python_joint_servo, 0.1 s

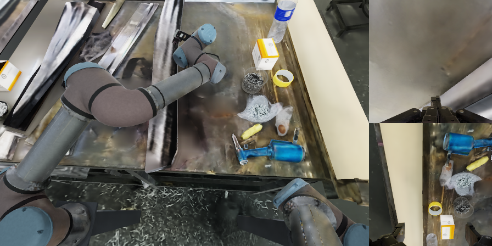R joints 46 -127 109 -94 -71 -41, 373 -496 436, 49 -2 -87, 0 100 -2, 88. L joints 48 -24 41 -116 -52 -74, 866 62 42, 52 38 -77, -59 81 0, 0. Camera 74 1 760, 44 4 -90, 4 -100 -2
right.servo_j([0.796, -2.221, 1.910, -1.646, -1.238, -0.709])
right.gripper.move(0.088)
left.servo_j([0.834, -0.422, 0.718, -2.031, -0.900, -1.296])
left.gripper.move(0.000)

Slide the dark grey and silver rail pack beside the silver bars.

left.servo_j([0.842, -0.411, 0.746, -2.076, -0.903, -1.285])
